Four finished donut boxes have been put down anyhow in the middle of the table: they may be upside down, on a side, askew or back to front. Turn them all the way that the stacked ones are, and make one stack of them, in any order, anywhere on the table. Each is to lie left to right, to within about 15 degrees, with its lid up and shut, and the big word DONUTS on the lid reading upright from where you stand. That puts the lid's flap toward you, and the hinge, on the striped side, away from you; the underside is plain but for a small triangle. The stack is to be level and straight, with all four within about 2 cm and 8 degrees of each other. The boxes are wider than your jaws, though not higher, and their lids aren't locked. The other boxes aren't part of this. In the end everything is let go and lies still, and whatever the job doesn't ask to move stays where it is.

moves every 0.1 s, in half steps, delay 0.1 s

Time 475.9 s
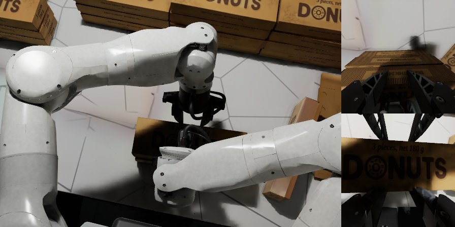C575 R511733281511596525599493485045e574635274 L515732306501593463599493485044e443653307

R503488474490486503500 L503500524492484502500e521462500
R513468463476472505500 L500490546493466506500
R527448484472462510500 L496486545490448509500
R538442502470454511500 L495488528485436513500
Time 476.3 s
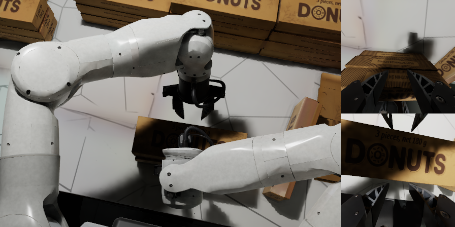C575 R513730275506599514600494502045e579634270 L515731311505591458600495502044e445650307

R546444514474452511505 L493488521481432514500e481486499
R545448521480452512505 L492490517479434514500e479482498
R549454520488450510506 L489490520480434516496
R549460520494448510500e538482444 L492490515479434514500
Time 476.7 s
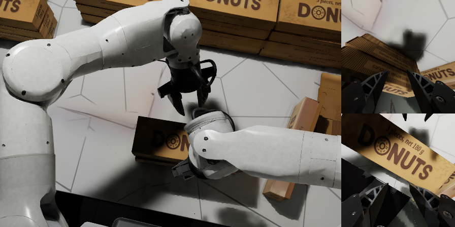C575 R522719276497600494589505545051e593630257 L515728315520585451584511553043e440648307

R550468517502448506505e529476446 L493490512477434515495
R555470520510448499500 L492490508475436515500
R555478518514446498500 L492490508475438513500
R572474519520432490500e460372424 L493492506473438514500
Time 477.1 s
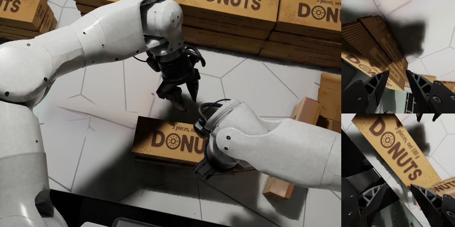C575 R528716278493600494571509570055e596622248 L514725318535579450549530582039e432649306

R588476517521420486506e486418421 L493492506471438514495
R595482513520414482506e505450420 L495490505471438514495
R596490511517412481506e506458424 L496490507469438515495
R598498508516412481500e500460427 L495490505467440515500
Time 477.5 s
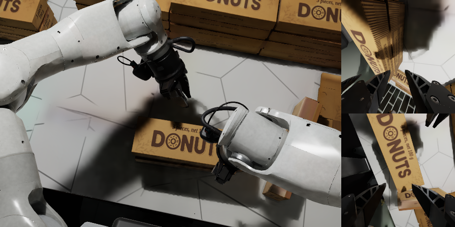C575 R538714282498600505540496592062e593611239 L513723320549574454504551586034e423650304

R600504508509412481500e497464437 L495492505464442514500
R596508509505414482500e498472447 L495490505464442514500e460506484
R589512513500422485506e500484463 L496492507464442514495e465498485
R573516515497438490506 L492494508463444515495
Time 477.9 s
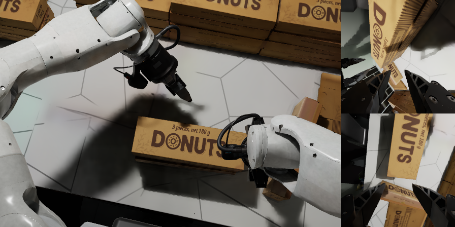C575 R551716284502600509492491599064e593607232 L513721322560569459469567567032e416652301

R562520520497448497506 L490494509460444513495
R557524519496448499500 L491494511460446513500
R560528521496448499500 L492494515458446514500e492456494
R559532519496448499500 L490496517456446514500e496454495
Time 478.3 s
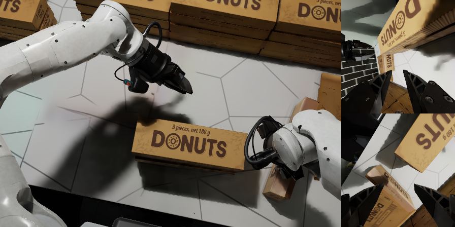C575 R566722288501600506447495584071e594608230 L513718326571562467441578520027e411648299

R561538518496448499505 L486500518454450515500
R562540520498448499505e525538510 L490498517451452511500
R561544518497450497506e529544508 L489500522453454511494
R559548517498454499500 L489502526455458510494
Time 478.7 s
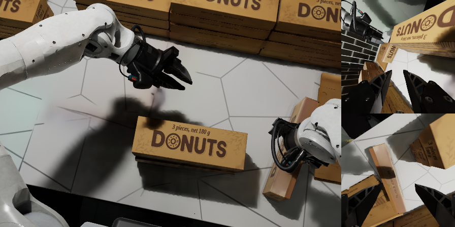C575 R577728292502600505421499561076e597612232 L511717329577558472436573476026e411643298

R545548512498464501500 L491510521465468508500e494514500
R534546509500474500500 L492516517475476507500e491524498
R515530502500488500500 L497510505486488502500
R502512499 L498506501
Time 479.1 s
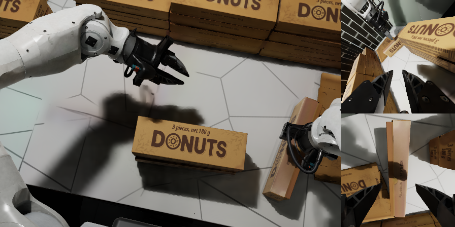C575 R586737294502600504408500539078e601619234 L510718333579556476441561447022e411643298

hold
hold
hold
hold
hold
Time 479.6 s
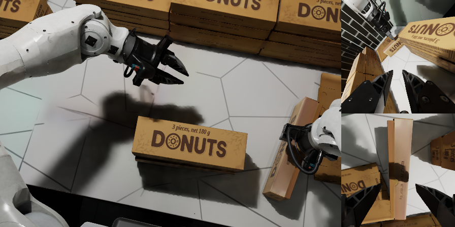C575 R586737294502600504408500539078e601620235 L510718333579556476441561447022e411643298

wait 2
R499518498
R498536494498502501500
R497550490
R498556492
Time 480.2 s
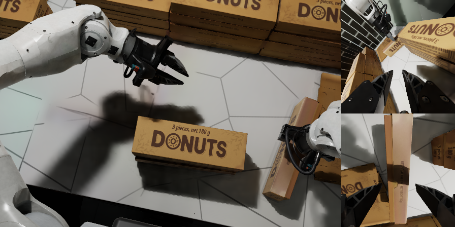C575 R586742294501600505409499541078e602622237 L510719333579556476441561447022e411644298

R498548494498500499490
R498540492498500499490
R499522496500498500468
R501510496498498501473
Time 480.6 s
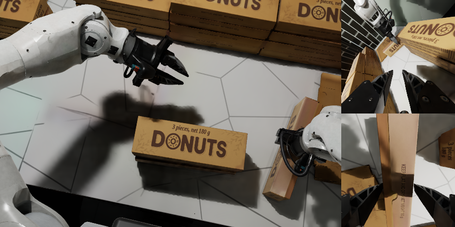C575 R585750294501600504409500541059e602626241 L510719333579556476441561447022e411644298

R502502499500500500485
R501502498500500500492
R499502498500500500492
R499500498500500500492
R500480500
R502458501500502500490
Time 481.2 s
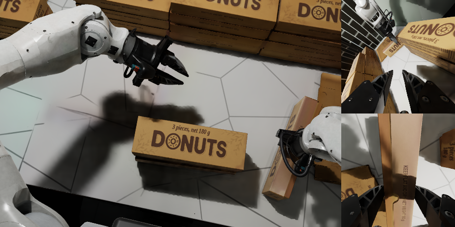C575 R585749294501600504409499541052e601625240 L510719333579556476441561447022e411644298

R508436523499514498490
R511428540501524498490
R514444552503524497490e492486502
R516464550501522498490e493498512
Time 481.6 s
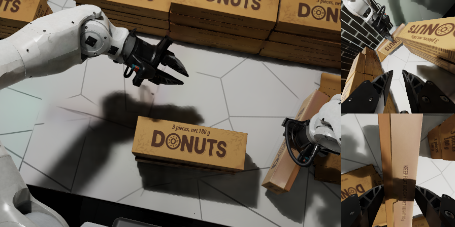C575 R587737300502600504415500553052e600621239 L510719333579556476441561447022e411644298

R509488525500514500490
R504500505
hold
hold
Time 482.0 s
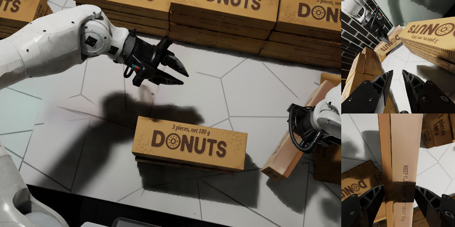C575 R588736303502600504419499559052e599621241 L510719333579556476441561447022e411644298

hold
R504496522500514500490
R508490543498530501490
R507492569499546498490
R502500581499558498490
R477510573498562499490
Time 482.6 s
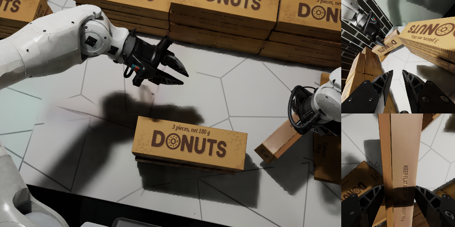C575 R589734315502600503443498582052e595623249 L510719333579556476441561447022e411644298

R457518562498562499490
R427528543498560499490
R409532532498562499490
R399536511496552499490e471536545
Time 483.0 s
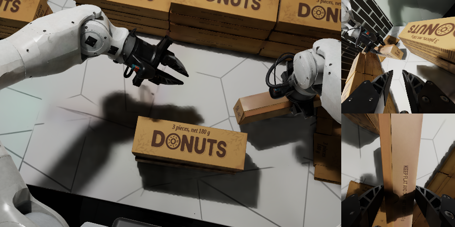C575 R576737326504600502488499599052e588627261 L510719333579556476441561447022e411644298

R403536502498544499490e477538537
R426540494499532502490
R448540492498518501490
R476524494498508501490
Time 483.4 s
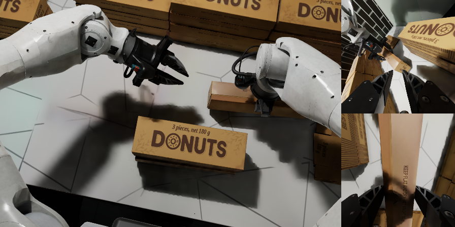C575 R562744326504600500513499599052e584633267 L510719333579556476441561447022e411644298

R487508497
hold
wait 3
R501510502
R501520502
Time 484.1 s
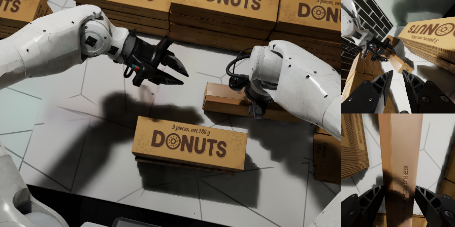C575 R560746326504600500514500599052e583635268 L510719333579556476441561447022e411644298

R499524498
R499524496
R499518498500498500515
R499512498500498500515e488496508
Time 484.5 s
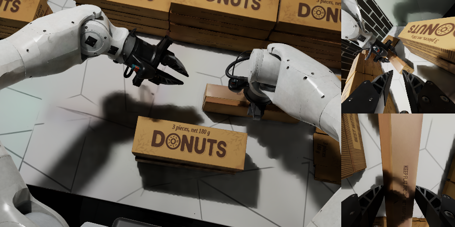C575 R560749326504600500514500599054e583636269 L510719333579556476441561447022e411644298

R500504500499498498520e486490508
R502494501499498498511 Le493512498
R503456503500500500505 L502498499496498501500e493512498
R508424500 L502496499492494500500
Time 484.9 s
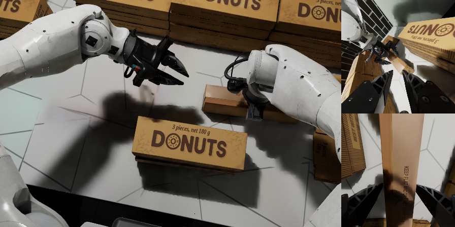C575 R560748325504600499513501599074e583634268 L510719333579556475441560446022e411644298

R535404501507498509492 L508488498473484508500
R557404497513498515492 L512484497454474515500
R591434491520502519480 L519490495448466514500
R604462488527500524484 L521504494446462515500e501516502
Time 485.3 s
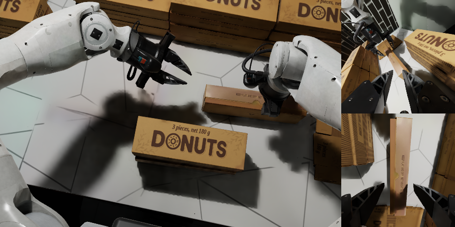C575 R569731325495600506510494599061e591627256 L513716333580554475450538422022e412644299

R619490479528500527474 L523534485446462515500e504534505
R619498481531502529481 L531550483446462513500
R612510483528504525479 L524566483446464515500
R600516485523504523488e545558423 L521566486447468513500
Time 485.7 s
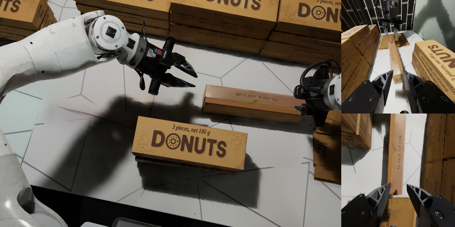C575 R591731322476594526510476596031e605632238 L518725332581554477473500404022e415649300

R569528487514502515490e526548458 L514562490459476509500
R548542485507504510495 L510558491471484506500e516552504
R522530490 L507532494484492502500e504538501
R510514493 L505508495494498500500
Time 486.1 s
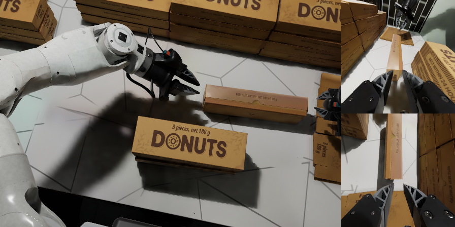C575 R601736320469589533513469594021e609638231 L519737331581554477487478403022e418656302

L503496497
L501496498
L501494498
L501494498
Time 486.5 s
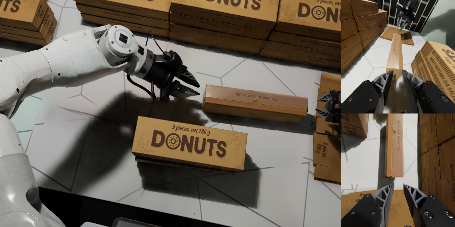C575 R601736320469589533513469594021e610639231 L520736331581554477487478403022e418657302

L501498496
hold
hold
hold
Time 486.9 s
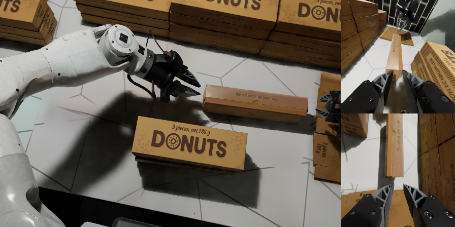C575 R601736320469589533513469594021e609639231 L520736331581554477487478403022e419658302

hold
R494514502 L504514501
R486528502 L507528502
R485544500 L507542502498500499500
R487550499 L505548503
R493554498 L503552503
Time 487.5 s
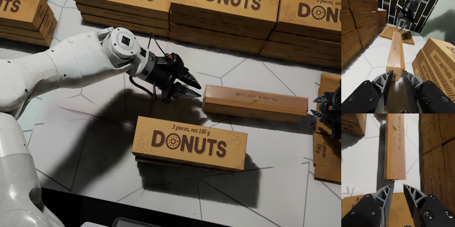C575 R599743321469589534514469594021e609641234 L521743331581553476487477404022e422662303

R497554497 L502552501
R491548496 L508546498
R483542499 L513542496e520538497
R474524503 L522522496e516528498
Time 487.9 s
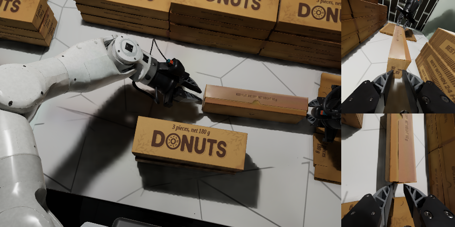C575 R598751321469589534513469594021e608644238 L522751331581553476487477404022e425667303

R472510504 L528506496
R468500505 L526494497
R470496504 L522492496
R468468503504496501500e498474492 L517462493503502497500
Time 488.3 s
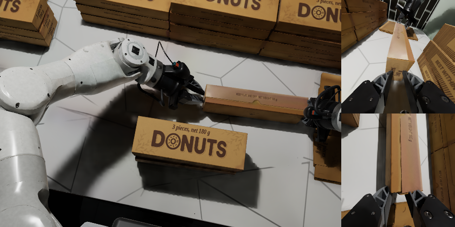C575 R595754321472590534515469594021e608643238 L525754331581554476488476404022e425668303

R466442499509494502500e507466471 L512434492507502496500
R453408496526494503500 L495406489523502492500
R442396487538494504500 L480394481536502488500e402452469
R445416480537496506500 L475412476534502486500e408470461
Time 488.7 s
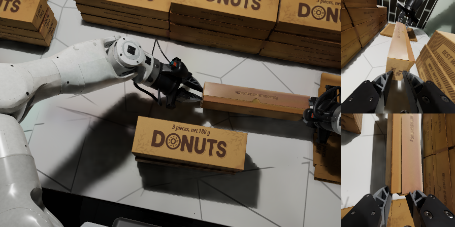C575 R592743319474587542512459591021e610640230 L522743330581556482487487402022e419663301

R457434489535496507500 L480432481529502486500
R469464494521498507500 L494460487516502491500
R479482498508500506500 L504478493505502495500
R485492500 L509490495
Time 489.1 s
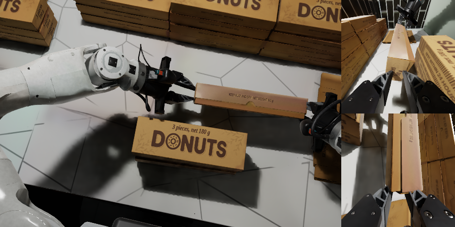C575 R587733317472577557512444582021e613646211 L517733327584554491487504401022e405658295

R485496498 L509492495
R485498498 L509492495
R485498498 L509492495
R484498496 L509492495
R484498496 L509492495
R466480489515496500500 L498474486513502494500
R447462482527494501500 L488454478529502492500
R427438470545494504500 L466434468544502486500
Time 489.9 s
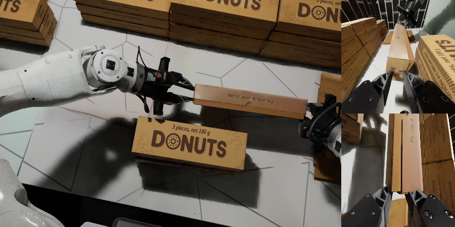C575 R585731316474573563509436577021e610655201 L514731326584554496487514402022e400657290

R417424463559494504500 L453422459553504483500
R409428455566496506500 L446426449555506483500
R409450440560496508500 L448432446557506482500e420508385
R411468435557494503500 L446444440557506482500e431510380
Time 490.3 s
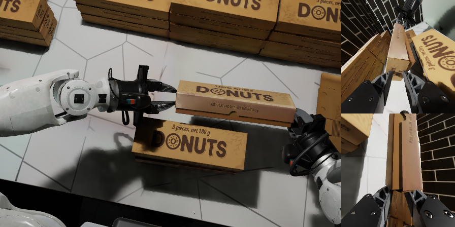C575 R574717311473544586504411546021e599677178 L503720321588545513487550414022e386655275

R415474434556492501500 L445452436555508481500
R417488432554492500500 L443466431553508483500
R419492431554492500500 L443474429555508483500
R424506436551492498500 L447488428551508484500
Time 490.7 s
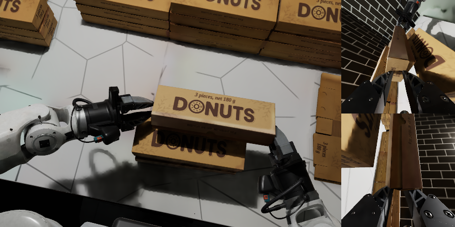C575 R559710299470504595498400504021e583683163 L490712311593527526491583445022e376655253

R430514441548492495500 L449498429546508487500
R447524459536494496500e457546504 L462514444533508491500
R461532473524494497500e468546511 L472526460521506492500
R478520489512496499500 L489518476509504495500
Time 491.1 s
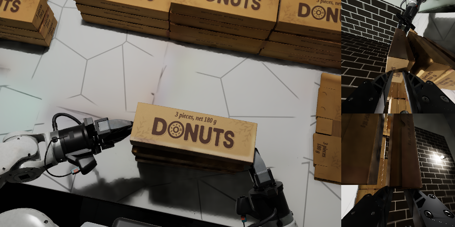C575 R548714288466474590495404471021e574690161 L478713300595511529496597476022e374653242

R489508499 L501508487
R492498502 L507496494e501496512
R492500500 L507496494
R492500500 L507496494
